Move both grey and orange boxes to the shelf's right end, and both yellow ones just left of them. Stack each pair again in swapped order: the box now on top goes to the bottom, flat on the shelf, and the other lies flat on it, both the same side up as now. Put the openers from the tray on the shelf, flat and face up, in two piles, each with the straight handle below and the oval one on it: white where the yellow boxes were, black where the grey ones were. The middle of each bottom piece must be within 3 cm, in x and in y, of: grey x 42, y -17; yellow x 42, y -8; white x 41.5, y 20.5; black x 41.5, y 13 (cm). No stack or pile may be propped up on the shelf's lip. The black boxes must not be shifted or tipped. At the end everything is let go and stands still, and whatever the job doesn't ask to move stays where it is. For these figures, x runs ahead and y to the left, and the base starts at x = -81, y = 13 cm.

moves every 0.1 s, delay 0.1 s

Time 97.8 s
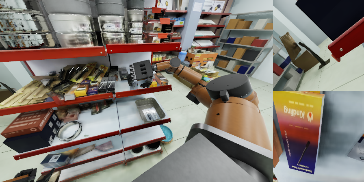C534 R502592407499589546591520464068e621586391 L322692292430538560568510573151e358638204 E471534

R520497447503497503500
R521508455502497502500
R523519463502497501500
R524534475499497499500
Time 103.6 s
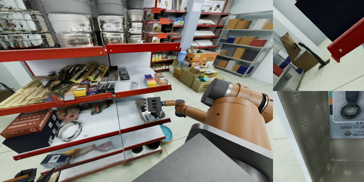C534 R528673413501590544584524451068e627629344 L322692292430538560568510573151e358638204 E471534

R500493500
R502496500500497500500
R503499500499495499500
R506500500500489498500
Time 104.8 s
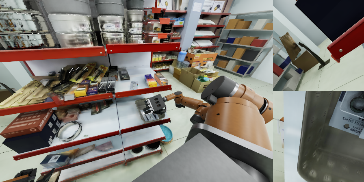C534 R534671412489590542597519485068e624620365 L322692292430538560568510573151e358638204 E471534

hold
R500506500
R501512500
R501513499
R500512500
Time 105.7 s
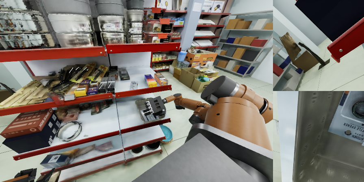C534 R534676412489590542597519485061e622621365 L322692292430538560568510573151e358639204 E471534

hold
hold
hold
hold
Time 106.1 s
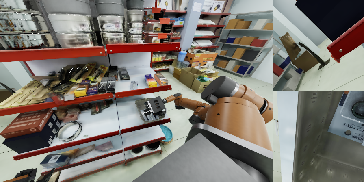C534 R534676412489590542597519485052e622621365 L322692292430538560568510573151e358638204 E471534

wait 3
R500496500
R500492500
R501490500
R501490500
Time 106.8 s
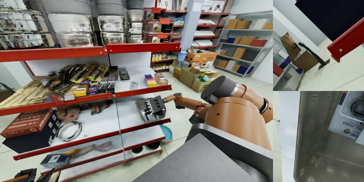C534 R534674412489590542597519485051e622621365 L322692292430538560568510573151e358638204 E471534

R500495500e498503499
Re496503499
hold
hold
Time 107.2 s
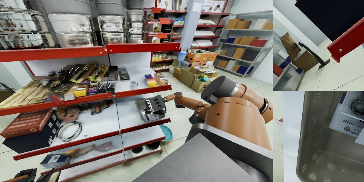C534 R534672412489590542597519485051e622621365 L322692292430538560568510573151e358638204 E471534

hold
R500496500499502500500
R499492499497505501500
R499485496495509503500
R499480494494512505500
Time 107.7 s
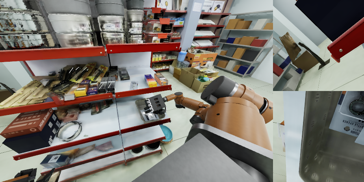C534 R534669412491591540596519479051e624622362 L322692292430538560568510573151e358638204 E471534

R499479493495513505500
R499480493495512505500
R501484484498507503500
R503488476501504501500
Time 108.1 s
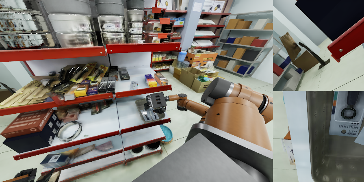C534 R533661408491593535589523461051e630625351 L322692292430538560568510573151e358638204 E471534

R505492465505501499500
R507494457507498497500
R506489457507497497500
R504483459507497498500
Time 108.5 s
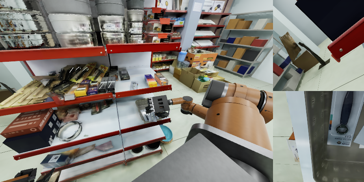C534 R535657396492591541589525462051e637625338 L322692292430538560568510573151e358638204 E471534

R499470471506497498500
R495459483505497498500
R491448491506497499500
R489440494506497500500
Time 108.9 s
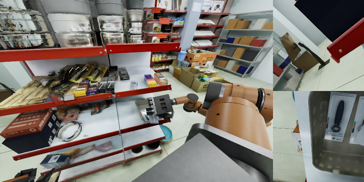C534 R534641382493587549591525468051e645620336 L322692292430538560568510573151e358638204 E471534

R488436496506497500500
R487435497506497500500
R485435499505498500500
R483435500503500501500
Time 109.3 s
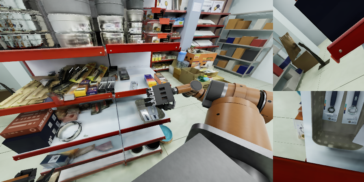C534 R529614380492584553592526473051e647609356 L322692292430538560568510573151e358638204 E471534

R482439503501501502500
R482444505500501501500
R476456514499500501500
R470467524499500501500e462482535
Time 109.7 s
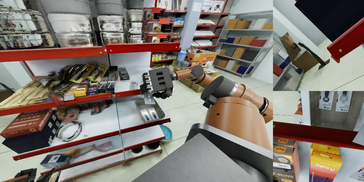C534 R520590382491585552592528471051e641592378 L322692292430538560568510573151e358638204 E471534

R465484531498499500500
R461496537498497500500
R457503539497497499500
R455505542496497499500
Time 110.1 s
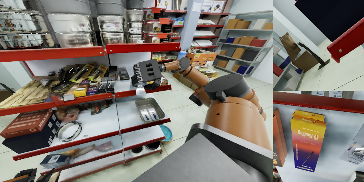C534 R505585396490586549593526473052e622590389 L322692292430538560568510573151e358638204 E471534

R455506542496497499500
R455506542496497499500
R461505536497497499500
R466504530497498499500
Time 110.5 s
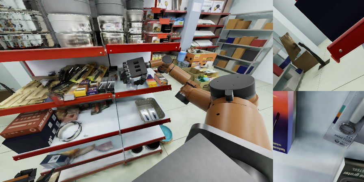C534 R486588415490589545594523476052e599589394 L322692292430538560568510573151e358638204 E471534

R475509521498498498500
R482514512499499496500
R488519504500500494500
R492523499501500494500
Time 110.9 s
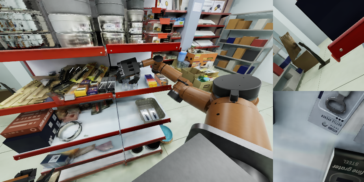C534 R477592423492590543596519477052e585585395 L322692292430538560568510573151e358638204 E471534

R496518499500500496500
R499511499
R500505500
hold
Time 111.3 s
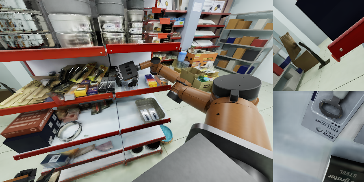C534 R475599422497590543596514477052e583585394 L322692292430538560568510573151e358638204 E471534

R500500500500500500517
R500500500500500500517
R500500500500500500505
hold
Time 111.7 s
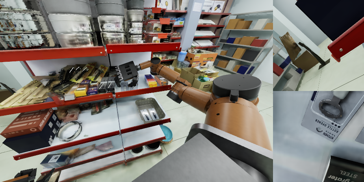C534 R475600422497590543596514477069e583586394 L322692292430538560568510573151e358638204 E471534

hold
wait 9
R500497500500500501500
R500495500500500502500
R502496498499501501473
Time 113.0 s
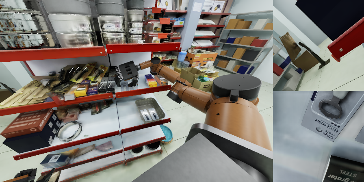C534 R475599422496590543596515478068e583586394 L322692292430538560568510573151e358638204 E471534

R504498496498502499473
R506498494496503497500
R508497492494504495500
R506500495497503497500
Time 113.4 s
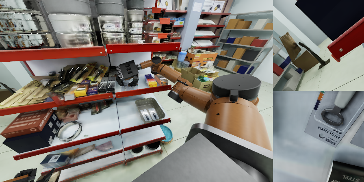C534 R477598420499592539596512474042e585585395 L322692292430538560568510573151e358638204 E471534

R502504498499502499500
R501507499
R501507500
R496504499
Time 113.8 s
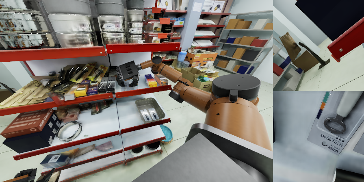C534 R478599419503593536595508470041e586585395 L322692292430538560568510573151e358638204 E471534

R492502497
R490500497
R490500497
R494500498
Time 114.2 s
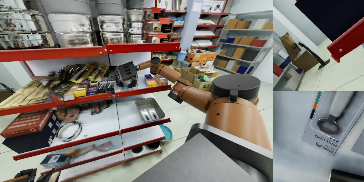C534 R475600418503593536595508470041e584586394 L322692292430538560568510573151e358638204 E471534

hold
hold
hold
R496500499
R492500498
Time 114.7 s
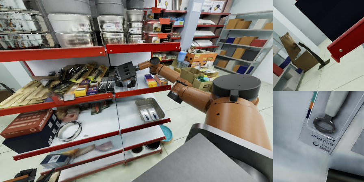C534 R474600417503593536595508470041e583585394 L322692292430538560568510573151e358638204 E471534

R495500499
hold
hold
hold
